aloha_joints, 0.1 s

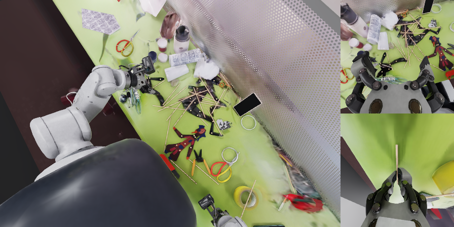R joints -13 -13 -23 -115 -54 -30 48, 244 -335 27, 0 0 -100, 100 -2 0, 2. L joints 109 -79 -123 -134 52 -30 -62, 350 350 234, 77 -19 -60, -27 -96 -3, 121. Camera 199 7 1028, 14 21 -97, 82 -57 0
[1.909, -1.384, -2.148, -2.338, 0.907, -0.520, -1.075, 1.00, -0.228, -0.229, -0.406, -2.006, -0.944, -0.522, 0.836, 0.02]

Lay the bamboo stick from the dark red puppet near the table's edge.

[1.909, -1.384, -2.148, -2.338, 0.907, -0.520, -1.075, 1.00, -0.239, -0.245, -0.409, -1.988, -0.957, -0.511, 0.823, 0.00]
